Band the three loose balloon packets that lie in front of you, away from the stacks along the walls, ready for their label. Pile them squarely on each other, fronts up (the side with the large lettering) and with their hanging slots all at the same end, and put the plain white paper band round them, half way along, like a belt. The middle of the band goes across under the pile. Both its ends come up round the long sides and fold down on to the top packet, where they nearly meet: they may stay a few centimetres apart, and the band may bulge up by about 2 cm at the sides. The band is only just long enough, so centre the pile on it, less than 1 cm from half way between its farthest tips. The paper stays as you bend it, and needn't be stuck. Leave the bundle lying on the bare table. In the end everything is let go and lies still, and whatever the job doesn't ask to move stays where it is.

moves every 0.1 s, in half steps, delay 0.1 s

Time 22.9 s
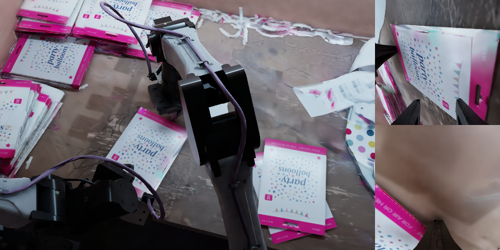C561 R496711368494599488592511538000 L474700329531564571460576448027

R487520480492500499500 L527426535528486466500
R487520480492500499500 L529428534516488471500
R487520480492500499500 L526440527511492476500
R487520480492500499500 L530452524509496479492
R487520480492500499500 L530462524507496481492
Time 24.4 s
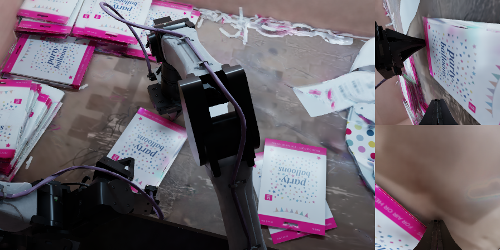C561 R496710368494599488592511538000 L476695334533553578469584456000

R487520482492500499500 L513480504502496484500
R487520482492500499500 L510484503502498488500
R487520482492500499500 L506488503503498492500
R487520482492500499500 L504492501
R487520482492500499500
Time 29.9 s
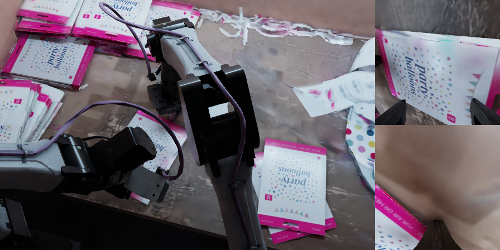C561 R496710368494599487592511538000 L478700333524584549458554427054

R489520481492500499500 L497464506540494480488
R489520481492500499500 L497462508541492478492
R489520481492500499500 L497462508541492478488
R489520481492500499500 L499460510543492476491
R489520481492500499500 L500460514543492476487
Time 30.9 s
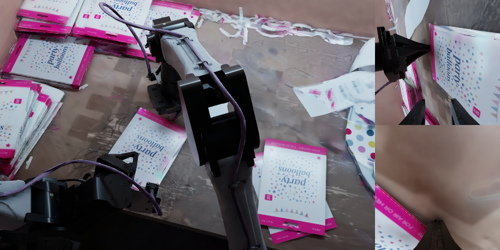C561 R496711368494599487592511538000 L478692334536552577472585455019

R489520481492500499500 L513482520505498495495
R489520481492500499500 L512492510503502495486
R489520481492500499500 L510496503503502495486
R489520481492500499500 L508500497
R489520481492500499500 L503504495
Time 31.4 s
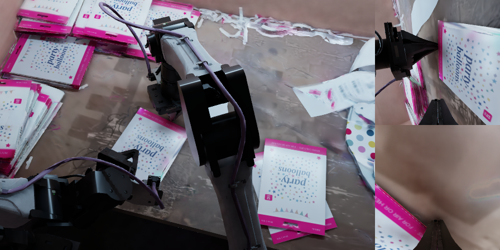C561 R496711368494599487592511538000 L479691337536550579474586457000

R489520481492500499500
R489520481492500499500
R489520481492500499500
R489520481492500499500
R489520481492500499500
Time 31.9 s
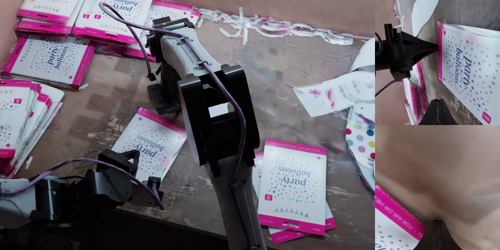C561 R496711368494599487592511538000 L479692336537550578475587457000

R489520481492500499500
R489520481492500499500
R489520481492500499500
R489520481492500499500
R489520481492500499500 L499508496487500508514
R489520481492500499500 L501516490474500514512
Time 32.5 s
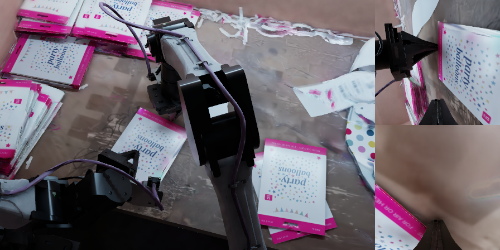C561 R496711368494599487592511538000 L478692336536550579474586457003

R489520481492500499500 L502520486460500518522
R489520481492500499500 L503520481454500519512
R489520481492500499500 L497530476449500523519
R489520481492500499500 L490540471445502526513
R489520481492500499500 L487542467443502528519
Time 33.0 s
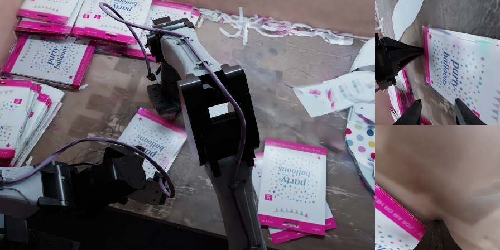C561 R495711368494599487592511538000 L480694335530569566466572439036

R489520481492500499500 L487538465443502526513
R489520481492500499500 L491534463443502526519
R489520481492500499500 L489532463443502524513
R489520481492500499500 L489530463443502524519
R489520481492500499500 L488528461445502524513
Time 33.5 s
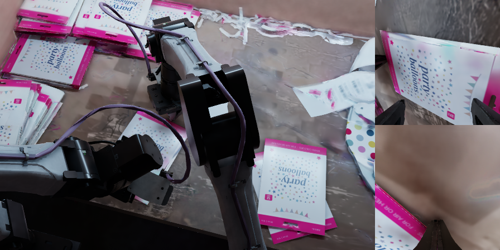C561 R495711368494599487592511538000 L479700332517589542458545421067

R489520481492500499500 L488524459445502524519
R489520481492500499500 L488522457443504524513
R489520481492500499500 L487524465456504518507
R489520481492500499500 L488526471469504510500
R489520481492500499500 L488524475481504507500
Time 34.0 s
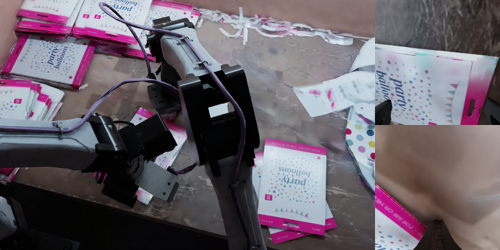C561 R495711368494599487592511538000 L479705329507598521455522413085

R489520481492500499500 L492522483484502504500
R489520481492500499500 L490522489486502504500
R489520481492500499500 L493520493488502504500
R489520481492500499500 L498512502490502503500
R489520481492500499500 L501508506490502503500
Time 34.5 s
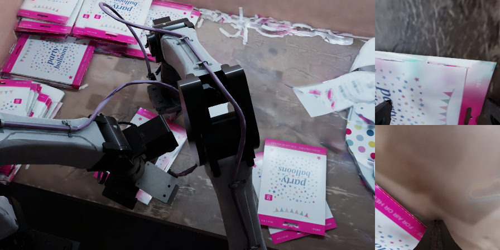C561 R495711368494599487592511538000 L479708329506598518455519413085

R489520481492500499500 L503508510490502503500
R489520481492500499500 L506506511492502501500
R489520481492500499500 L508506517
R489520481492500499500 L511504523
R489520481492500499500 L514504526
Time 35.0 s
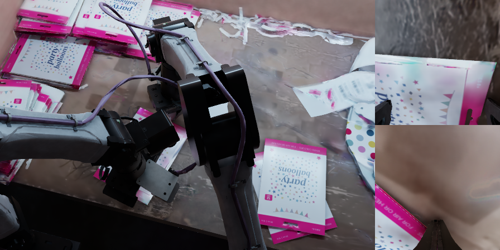C561 R495711368494599487592511538000 L479709329504599512454513412086

R489520481492500499500 L514502526
R489520481492500499500 L512502527
R489520481492500499500 L512500527506500497500
R489520481492500499500 L512500527506498497500
R489520481492500499500 L512500527506498497500
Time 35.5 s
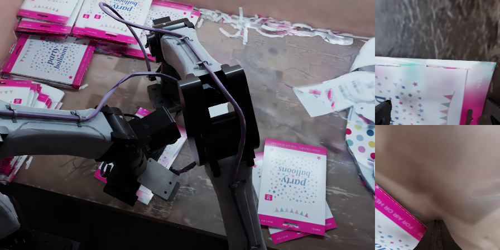C561 R495711368494599487592511538000 L479709329504599510453511412086

R489520481492500499500 L512500525508498497500
R489520481492500499500 L512500527508498497500
R489520481492500499500 L512500527508498497500
R489520481492500499500 L512498529508498497500
R489520481492500499500 L514498528508498497500
R489520481492500499500 L514496530508498497500
R489520481492500499500 L515494532508498497500
R489520481492500499500 L515492532507498495500
R489520481492500499500 L515492532507498495500
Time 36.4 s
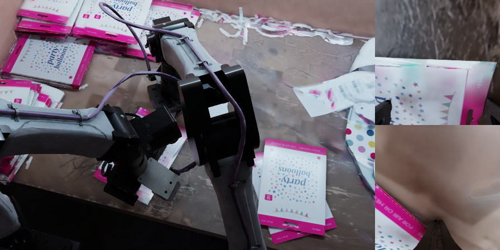C561 R495711368494599487592511538000 L480709330504599511453511412086

R489520481492500499500 L512494525506500497500
R489520481492500499500 L508496517
R489520481492500499500 L506496511
R489520481492500499500 L506496511
R489520481492500499500 L503498508
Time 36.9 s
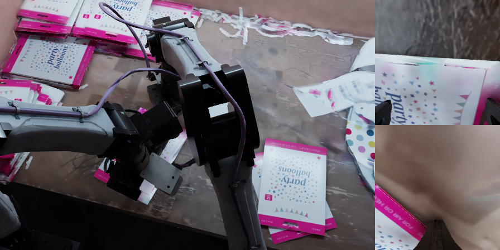C561 R495711368494599487592511538000 L481708333505599514454515412086

R489520481492500499500
R489520481492500499500 L497500496
R489520481492500499500 L497500494
R489520481492500499500 L497500494
R489520481492500499500 L497500494
R489520481492500499500 L499498496
R489520481492500499500
R489520481492500499500
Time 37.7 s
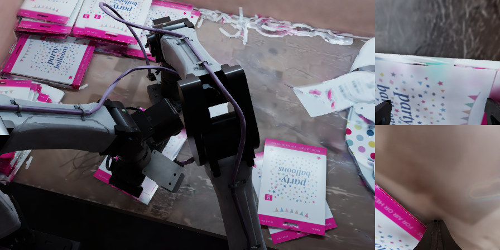C561 R495711368494599487592511538000 L482708334506599515454516413086

R489520481492500499500 L497500496
R489520481492500499500 L495502497
R489520481492500499500 L497500496
R489520481492500499500
R489520481492500499500
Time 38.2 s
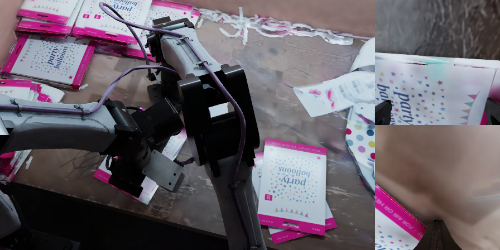C561 R495711368494599487592511538000 L481708334505599514454515413086

R489520481492500499500
R489520481492500499500
R497508494505500493500 L500484500
R503496506518500487500 L500468500
R488492516516500488500 L496466482515496492495
R472490528513500490500 L491470467532494485495
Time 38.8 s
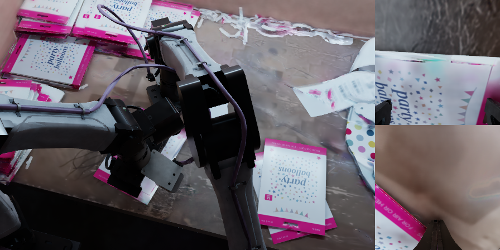C561 R495711368497600492592506539000 L481706334505599514454515412084

R460494532507502495500 L483480452544492482492
R458500532505504495500 L481490454548488481494
R475504508503504495500 L485488468553482476492
R485508492501504496500 L488484475557478472494
R488508475499504496500 L488480475558478470492
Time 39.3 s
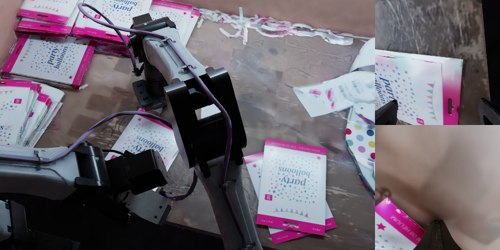C561 R488710372498600496591504540000 L477704319513591539453540421071

R485508466 L487478478558476468494
R479508452 L485476480558474466492
R476508443495502497500 L483474480558472464494
R473508439495502497500 L477476479558472464492
R476508441494504499500 L471476484556472466494
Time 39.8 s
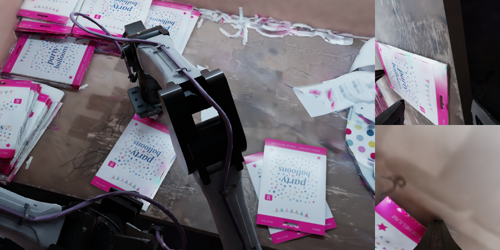C561 R485710367499600498591502540000 L475703309523572565462568437059

R481506454494504499500 L479470497546476467500
R500500500500500500500 L500500500500500500500
R500500500 L500500500500500500500
hold
L497504494506504501500
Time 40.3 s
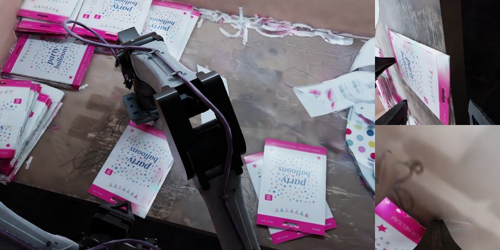C561 R484710365499600498591502541000 L473704306522565573467575443056

hold
L498496502
L499496504
L499496504
L499496504
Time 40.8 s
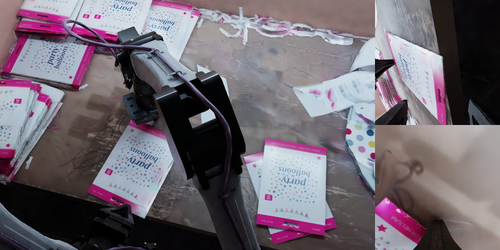C561 R484710365499600498591502541000 L473704306522565573467575443056

L499496504
R501496504513496492500 L494494503508502497500
R501494504526492486500 L490490501511502494500
R500494502534490481500 L484490502513500492500
R501494504538488481500 L478490505515498490500
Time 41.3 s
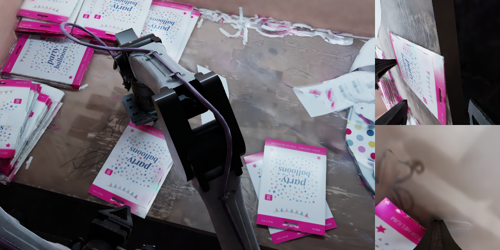C561 R484710364503600505590495543000 L473703305525562574469578446056

R500498502528494486500 L477490507515496490500
R498502498517496492500 L475490510517496490500
R494502489510500497500 L475488510517496490500
R493504477 L475488510516496488500
R490504469 L475486510517496490495
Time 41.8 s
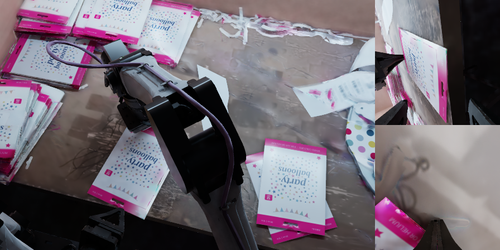C561 R484710364510598516588484545000 L470702304529554579475584452056

R487504463 L477488511515496490495
R485504462 L480488513513498492500
R487504465 L484488512509498495500
R489504463 L488490512508498497500
R488504461 L488494512506498501500
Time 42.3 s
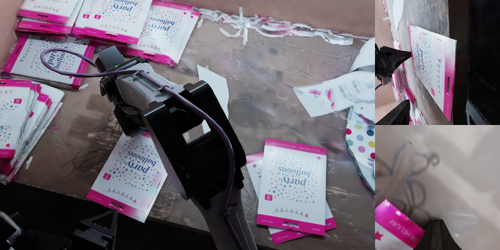C561 R482710363510598520588482544000 L468701304531549582481587455051

R488504461 L490494512506500503500
R488504461494500501500 L490494512506502503500
R491504463494500501500 L491496509507502505500
R493504465494500503500 L491496509505502503500
R495504466492500503500 L497496505
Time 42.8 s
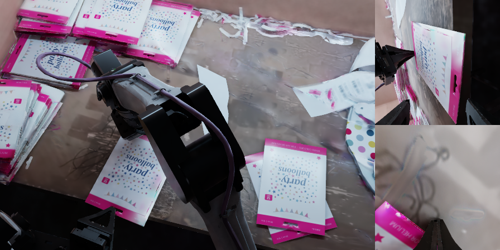C561 R481710361510597520587481545000 L467700305530547583480588457051

R496504470492502503500 L496498503
R498504470492502501500
R498504470492502503500
R498504470492500501500
R498504470492500501500
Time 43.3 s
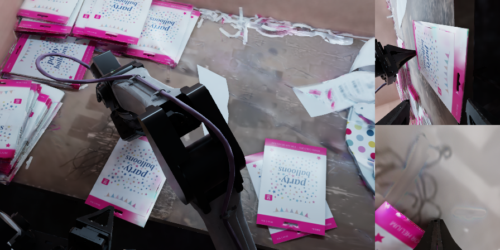C561 R481710361510597521588481544000 L467700305530547583479588458051

R498504470492500501500
R498504470492500501500
R498504472492500501500
R498504474492500501500
R499504476494500501500
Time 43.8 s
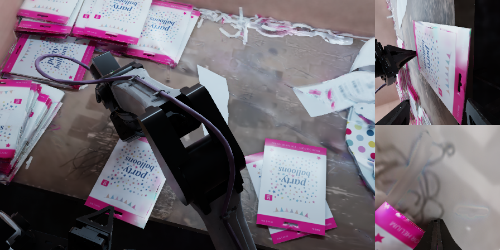C561 R481710360510597520588482545000 L467700305531547583480588457051

R499504476494500501500
R499502476494500501500 L502510502500498502500
R501502480494500501500 L503518506500496500500
R502500486 L503524506
R502500486 L505526505500496500500
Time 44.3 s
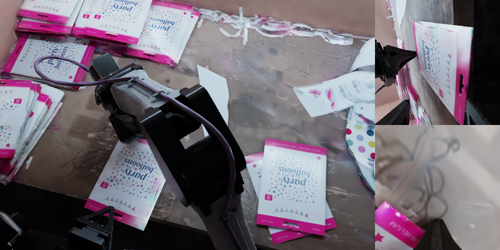C561 R480710359509598520588483545000 L467701306530547583479588458051

R502500486 L510528517
R502500486 L516528528
R502500486 L519526534
R502500486 L526524529
R502500484494502501500 L532500514497504494492
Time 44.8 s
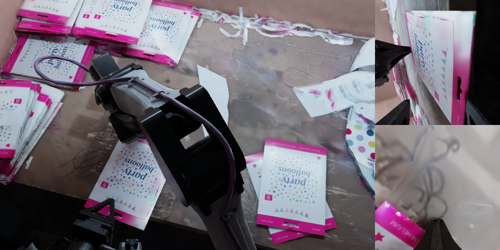C561 R480710359509598520588482545000 L466706311526548584479588457051

R504500483494502501500 L528478510499504494492
R504500485 L527458502499506494489
R505500489 L521448507501504496493
R503500494 L514442516504502501489
R503500495 L513442522505502505492
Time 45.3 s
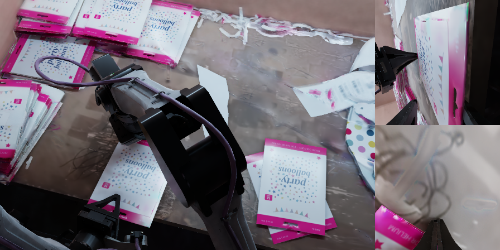C561 R480710357508598518588484545000 L469699314529548583482588455034

R504500497 L512454516505502505495
R504500497 L516460516505502505492
R504500497 L516466514505502505493
R504500497 L518466514
R504500497 L522466511
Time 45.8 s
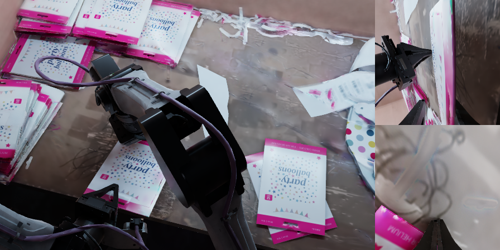C561 R480710357508598518588484544000 L469692317527548583480588456023

R504500497 L521470509
R504500497 L521474507
R504500497 L520482501501502496489
R504500497 L520490497501502496489
R504500497 L517498494501500494482
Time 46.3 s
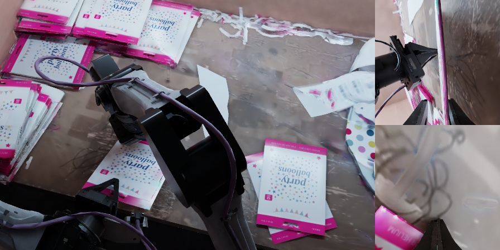C561 R480710357508598518588484544000 L470690319527548583478587457013

R504500497 L517502492499500494488
R504500497 L515502494499500494500
R503500495 L516498496
R503500495 L516496496
R503500495 L516496496
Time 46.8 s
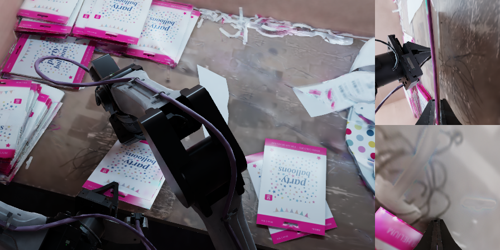C561 R480710358509598518588484544000 L470691318527548583480588456004

R501500496 L516496496
R501500496 L516496496
L516496496
R501500496 L514496498
R501500496 L514496498
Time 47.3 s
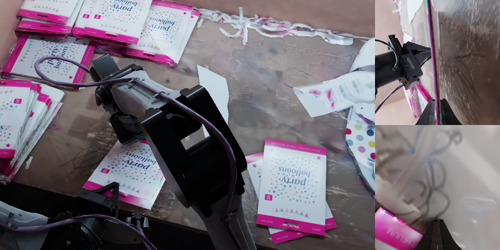C561 R480710357509598518588483544000 L470691318527548584480588456004

R501500496 L514496496
R501500496 L514496496
R499500496 L512496496
R499500496 L510496499
R499500496 L510496499
R503492508 L510490497
R507484519 L509482495
R511456535 L507460491
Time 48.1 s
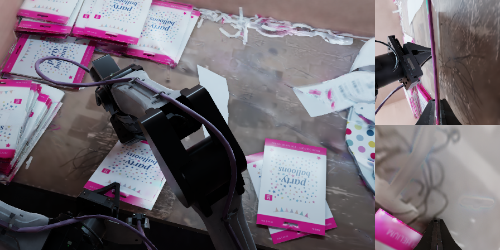C561 R482710357511598517588483544000 L471690318527548583479588456004

R512430555 L502440488
R524426567507512505514 L497434482499502494497
R542434571511530505506 L491442479499502496497
R563450562510544503505 L482450484500502500497
R568456555511550505500 L478452489500500500497
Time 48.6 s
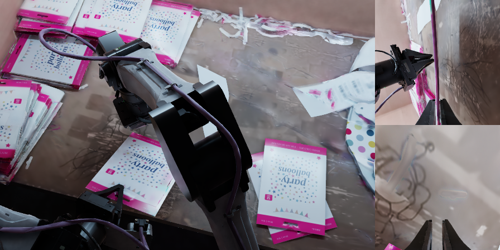C561 R486700361509599511592488536004 L474680313533548581476588458004

R568458551513554506505 L475454493498498498497
R566454551517556506505 L473458496498498498497
R565448547519558507505 L468468500496498501497
R565444545523558507500 L466476503494496501497
R566440539523558507505 L466484505494494501497
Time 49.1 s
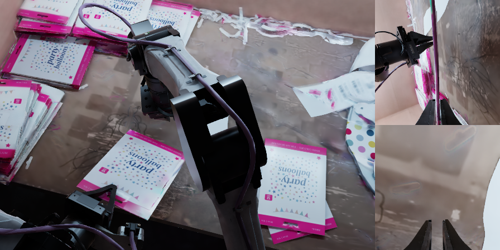C561 R499699362510599503599490504010 L471672311535548581474588459004

R569442531523558505500 L466490505492494501497
R568450525523558505505 L464496505492492503497
R569456519521558503500 L465498507490492501497
R567460515521558503505 L465500509490490501497
R565460515523558503500 L465500511490490501497
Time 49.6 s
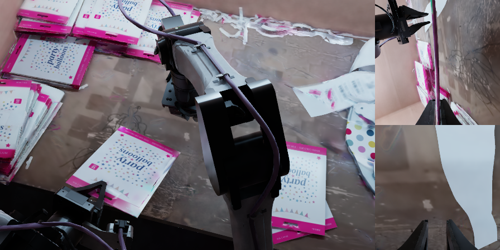C561 R511696359509600500595492470017 L467670312534549580473587459004

R560464510523560503505 L466502515492490501497
R558466508523560503500 L466502517494488501497
R551470507523560503505 L468502519496488501497
R549474505522558501500 L469502521498488502497
R544478500524558501505 L469502523498486500497
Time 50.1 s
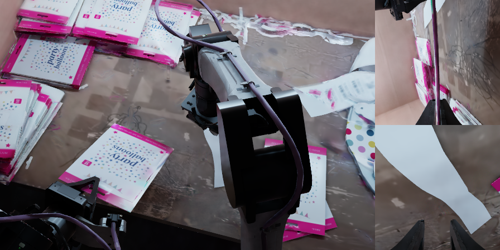C561 R520696349506600494579492440024 L465669313533549580474587457004

R540480498524558501500 L471500524500488500497
R536484495524560499505 L473498526502488500497
R532486498524560499500 L477496525504490499497
R527492494522560499500 L480494527508490499497
R525496492522562499500 L482494527510492497497
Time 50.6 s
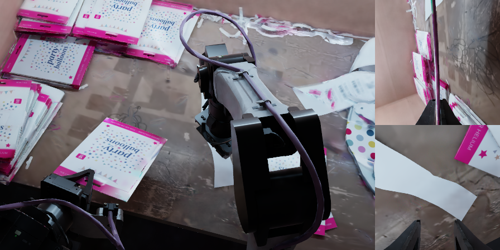C561 R524698337504600491555490417030 L462668317529549582477587456004

R523498495522560499500 L479496525510494497497
R520498501522554499500 L479498523509496495497
R518496512522546497500 L482500519507496493497
R517494522522538497500 L482502517507496493497
R516494526523532495500 L482504515505496493497
